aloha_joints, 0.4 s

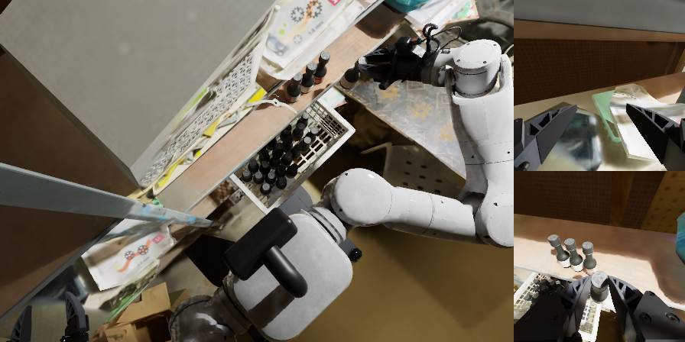R joints 0 54 12 -111 61 34 60, 221 -519 143, 77 21 -60, 26 -97 0, 26. L joints -36 61 -2 -126 -58 41 -61, 255 424 201, 90 -34 -26, -35 -94 -1, 90. Camera 87 -11 858, 15 -13 -98, -66 -76 0
[-0.630, 1.057, -0.034, -2.193, -1.017, 0.723, -1.060, 1.00, -0.001, 0.949, 0.216, -1.937, 1.058, 0.586, 1.053, 0.29]

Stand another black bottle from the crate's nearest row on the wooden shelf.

[-0.630, 1.057, -0.034, -2.193, -1.017, 0.723, -1.060, 1.00, 0.006, 0.719, 0.203, -1.893, 1.101, 0.701, 0.869, 0.15]
